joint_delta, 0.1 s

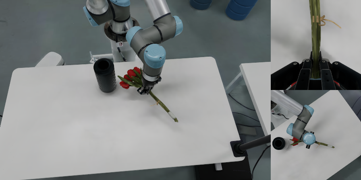R joints 145 -104 -108 -59 89 -12, 421 355 123, 0 0 -100, 92 -40 0, 12. Camera 825 457 976, -40 -17 -90, -41 91 1

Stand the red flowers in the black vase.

R500510512479500500488
